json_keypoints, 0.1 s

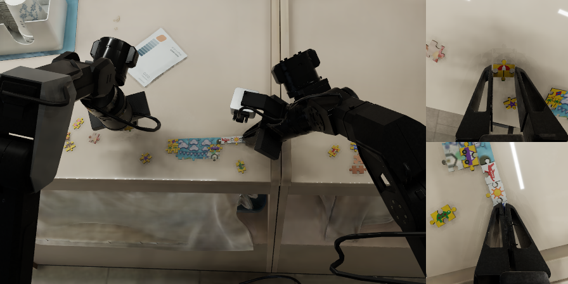R 447 27 14, 13 63 -76, 98 -20 0, 0. L 454 256 38, 19 6 -98, 33 -95 0, 19. Camera 18 -7 862, 44 11 -89, 7 -99 -8
{"right": {"points": [431.1, -48.6, 105.8, 437.3, 29.3, 14.2, 456.9, 25.2, 14.3]}, "left": {"points": [431.6, 248.6, 155.4, 460.7, 238.0, 37.9, 448.1, 274.6, 37.8]}}

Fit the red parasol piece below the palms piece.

{"right": {"points": [431.0, -48.7, 106.1, 437.4, 29.1, 14.3, 456.9, 24.9, 14.4]}, "left": {"points": [405.4, 200.4, 154.3, 432.1, 187.5, 36.7, 426.0, 221.5, 36.7]}}
